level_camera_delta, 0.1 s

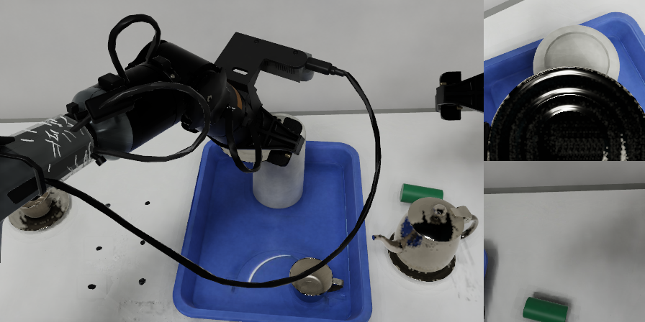R 293 412 483, -1 74 67, 100 1 2, 99. L 3 443 459, 29 81 51, 87 0 -49, 93. Camera 620, -2 73 68, 100 3 0

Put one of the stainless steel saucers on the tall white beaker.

R503499497500501500501 L506508501498502501486
